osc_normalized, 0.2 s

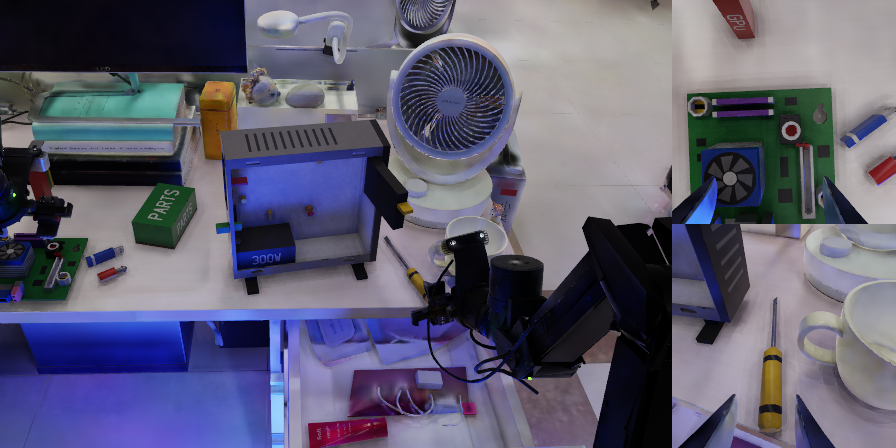R 422 -169 52, 80 43 -42, 48 -88 0, 33. L 408 447 83, 43 7 -90, 12 -99 -1, 64. Camera -246 -40 699, 77 4 -64, 9 -99 5

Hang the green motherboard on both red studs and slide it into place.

[0.000, 0.000, 0.000, 0.000, 0.000, 0.000, 0.22, -0.052, 0.061, 0.001, -0.006, 0.002, 0.014, -0.45]
